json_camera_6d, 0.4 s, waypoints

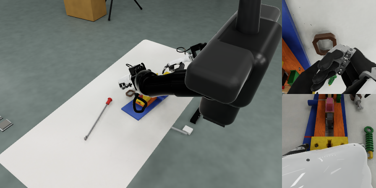R 176 -104 1354, -48 88 -2, -78 -41 48, 87, tips -34 88 226, -23 191 198, -40 120 158, -60 125 150, -80 130 142. L -44 -36 1292, 32 40 86, -73 -47 49, 33, tips 36 121 223, 31 170 207, 41 123 159, 61 128 151, 82 134 144. Camera 841, 0 -76 -65
{"right": {"position": [0.176, -0.104, 1.354], "rotation": [-0.411, -0.246, -0.878, -0.776, -0.411, 0.478], "gripper": 0.087, "thumb": [-0.034, 0.088, 0.226], "index": [-0.023, 0.191, 0.198], "middle": [-0.040, 0.120, 0.158], "ring": [-0.060, 0.125, 0.150], "little": [-0.080, 0.130, 0.142]}, "left": {"position": [-0.044, -0.036, 1.292], "rotation": [-0.600, 0.787, -0.145, -0.734, -0.468, 0.493], "gripper": 0.033, "thumb": [0.036, 0.121, 0.223], "index": [0.031, 0.170, 0.207], "middle": [0.041, 0.123, 0.159], "ring": [0.061, 0.128, 0.151], "little": [0.082, 0.134, 0.144]}}

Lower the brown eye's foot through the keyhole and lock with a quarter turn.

{"right": {"position": [0.176, -0.104, 1.354], "rotation": [-0.411, -0.247, -0.878, -0.776, -0.410, 0.479], "gripper": 0.093, "thumb": [-0.034, 0.088, 0.226], "index": [-0.023, 0.191, 0.198], "middle": [-0.040, 0.120, 0.158], "ring": [-0.060, 0.125, 0.150], "little": [-0.080, 0.130, 0.142]}, "left": {"position": [-0.042, -0.023, 1.306], "rotation": [-0.600, 0.786, -0.148, -0.734, -0.467, 0.494], "gripper": 0.040, "thumb": [0.036, 0.121, 0.223], "index": [0.031, 0.170, 0.207], "middle": [0.041, 0.123, 0.159], "ring": [0.061, 0.128, 0.151], "little": [0.082, 0.134, 0.144]}}
